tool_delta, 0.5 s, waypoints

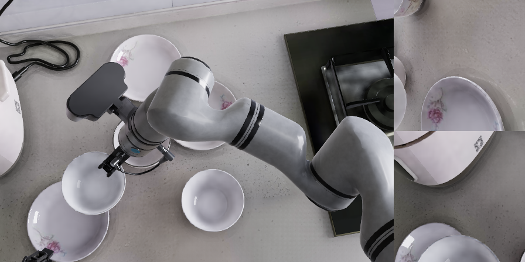R -145 818 211, -40 92 -1, 58 26 77, 4. L -271 897 51, 23 75 62, -26 67 -70, 15. Camera 938, 0 95 31, 100 0 0

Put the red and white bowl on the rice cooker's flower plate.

R500503510500500497496 L490463453498500499519
